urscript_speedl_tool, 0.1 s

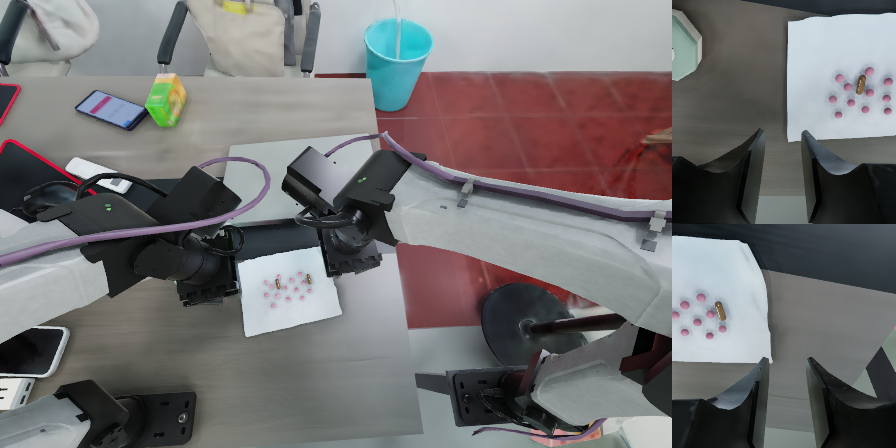R 29 499 152, -9 98 15, 97 5 23, 31. L -169 505 109, 5 99 15, 97 -8 22, 30. Camera 564, 2 90 43, 100 -3 0

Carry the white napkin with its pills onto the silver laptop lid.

speedl(in_tool([-0.004, -0.017, 0.018, 0.00, -0.02, 0.01]), a=5) # right
rq_move(166) # right
speedl(in_tool([-0.009, 0.010, 0.010, 0.03, -0.02, -0.04]), a=5) # left
rq_move(167) # left
